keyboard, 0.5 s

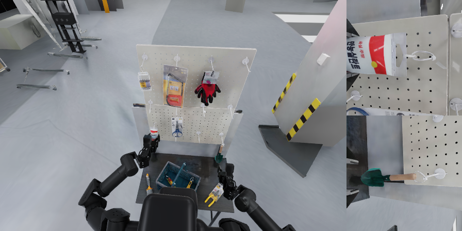R 342 1069 541, 10 50 86, 99 0 -12, 36. L -126 905 699, 20 16 97, 98 2 -20, 45. Camera 1406, 0 71 70, 100 0 0

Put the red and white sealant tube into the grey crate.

L> d21 f57 s18 k5 e3 j2 x45
